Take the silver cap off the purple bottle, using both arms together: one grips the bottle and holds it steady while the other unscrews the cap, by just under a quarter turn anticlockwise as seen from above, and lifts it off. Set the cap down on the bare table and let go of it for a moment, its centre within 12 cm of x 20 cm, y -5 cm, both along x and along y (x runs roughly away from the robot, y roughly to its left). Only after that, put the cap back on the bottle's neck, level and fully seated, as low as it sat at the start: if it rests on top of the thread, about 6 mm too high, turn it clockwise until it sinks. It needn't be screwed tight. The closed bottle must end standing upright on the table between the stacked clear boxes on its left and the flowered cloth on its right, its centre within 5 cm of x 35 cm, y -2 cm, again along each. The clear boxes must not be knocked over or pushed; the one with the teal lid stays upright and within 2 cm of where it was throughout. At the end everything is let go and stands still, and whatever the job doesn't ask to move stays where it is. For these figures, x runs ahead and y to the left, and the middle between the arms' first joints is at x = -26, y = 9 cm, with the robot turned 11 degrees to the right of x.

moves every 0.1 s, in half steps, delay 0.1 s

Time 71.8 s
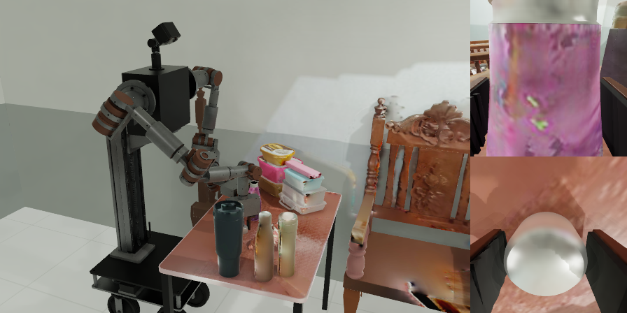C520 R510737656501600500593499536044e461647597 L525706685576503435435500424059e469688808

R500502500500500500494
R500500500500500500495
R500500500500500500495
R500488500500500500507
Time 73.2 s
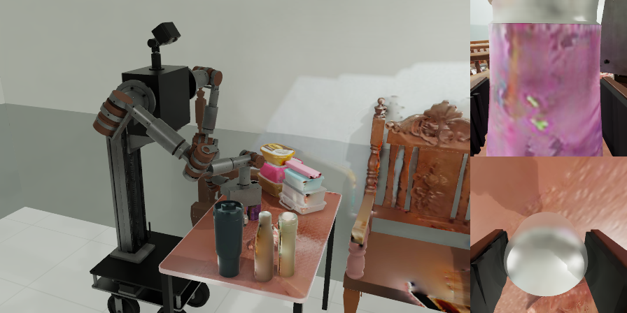C520 R512714660498600500594502535043e467638597 L525706685576503435435500424059e469688808

R513294536499498496500e548402515
R502362518e531432508
R503442508e511472502
R502490499
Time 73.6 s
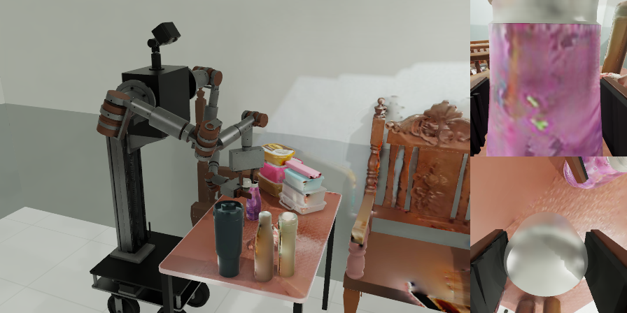C520 R514684666501600500593500536043e474624600 L525706685576503435435500424059e469688808

hold
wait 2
R506500511500506500500e504498511
R519500536500522500500e511490536
R530500566500542500500e519482565
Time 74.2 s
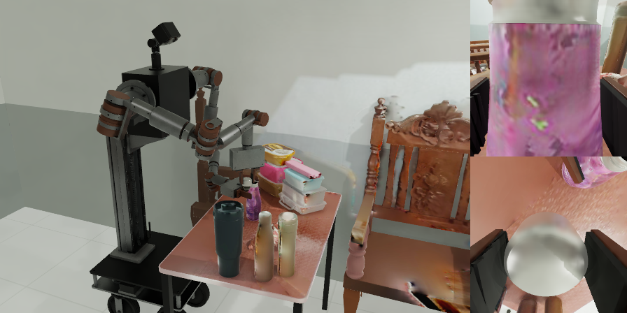C520 R515685668500600500596500528043e475623604 L525706685576503435435500424059e469688808

R536498583500552500500e520476586
R532498584500552500500e517476589
R524498572500546500500e511478577
R514498546499528498500e505484549
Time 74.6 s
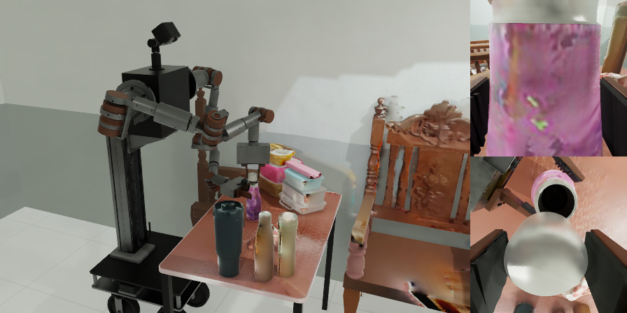C520 R523685684500600500599500489043e478619618 L525706685576503435435500424059e469688808

R504498518499510498500e503492520
hold
hold
hold
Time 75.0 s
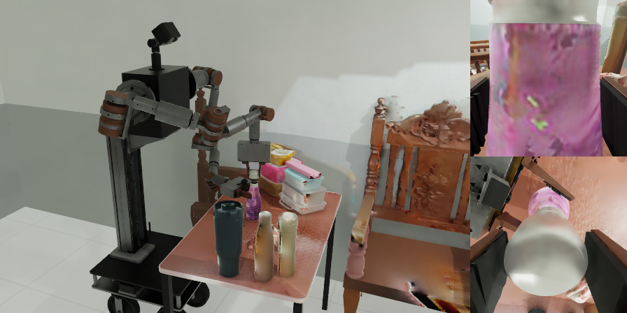C520 R523685687501600500599499485043e479618623 L525706685576503435435500424059e469688808

hold
R500510500
R502516499
R501518497
R499516498
R499512498
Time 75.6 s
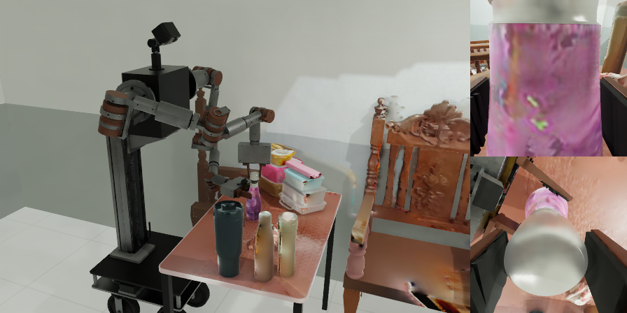C520 R524687687501600500599499485043e479619623 L525706685576503435435500424059e469688808

R499510498
R500512500
R500512500
R498510501
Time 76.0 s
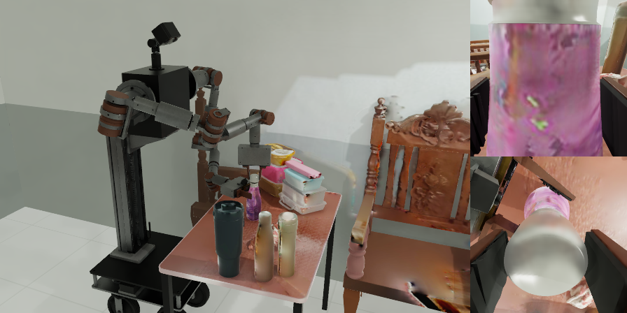C520 R524690686501600500599499485043e478620622 L525706685576503435435499424059e469688808

R500508500
R500508500
R500508500
R500508500
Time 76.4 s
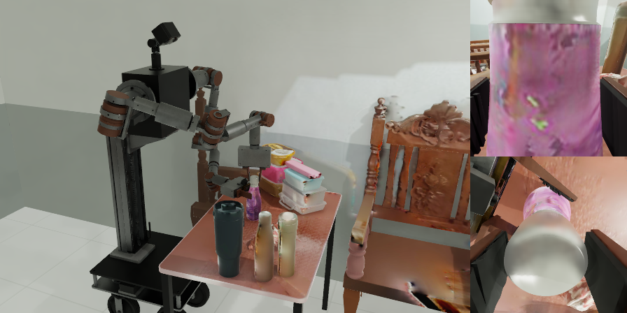C520 R524691686501600500599499485043e478621623 L525706685576503435435499424059e469688808

R500506500
R499506498
R499506498
R500506500
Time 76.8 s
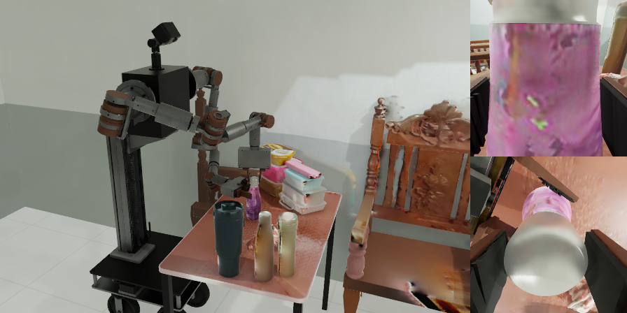C520 R524692686501600500599499485043e478621623 L525706685576503435435499424059e469688808

R500504500
R500504500
R500506500
R500506500
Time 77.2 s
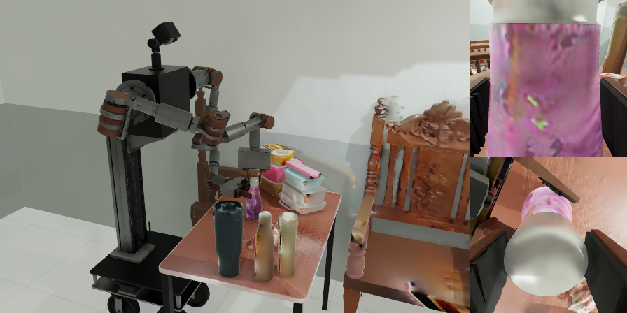C520 R524693686501600500599499485043e478622623 L525706685576503435435499424059e469688808

hold
R499504498500510500500
R499504498500522500500
R500504500500524500500
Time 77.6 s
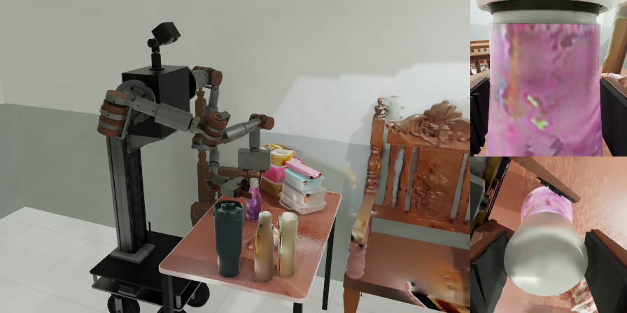C520 R524694686501600500597499477043e478622623 L525706685576503435435499424059e469688808

R500504500500512500500
R500502500501550502500
R500500500500594500500
R500500500500604500500
